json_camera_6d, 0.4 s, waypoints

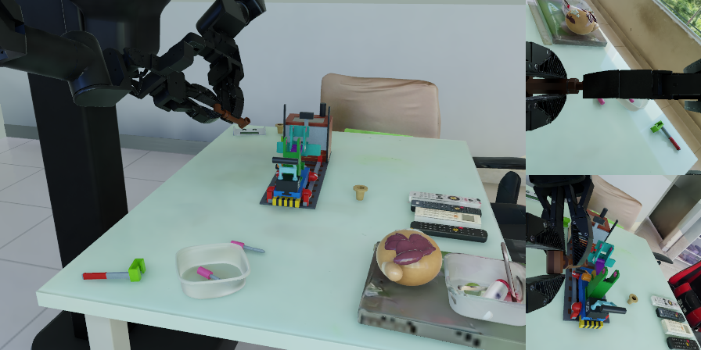R -114 -155 1175, 69 27 67, 9 89 -45, 29. L -77 -147 1214, 15 87 -48, -70 43 57, 19. Camera 556, 0 -93 -37
{"right": {"position": [-0.114, -0.155, 1.175], "rotation": [0.715, -0.366, -0.596, 0.086, 0.891, -0.445], "gripper": 0.029}, "left": {"position": [-0.077, -0.147, 1.214], "rotation": [-0.699, -0.248, -0.671, -0.699, 0.433, 0.568], "gripper": 0.019}}

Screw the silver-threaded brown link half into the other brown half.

{"right": {"position": [-0.115, -0.155, 1.175], "rotation": [0.537, 0.421, -0.731, -0.471, 0.869, 0.154], "gripper": 0.000}, "left": {"position": [-0.080, -0.147, 1.212], "rotation": [-0.699, -0.254, -0.668, -0.701, 0.429, 0.570], "gripper": 0.000}}
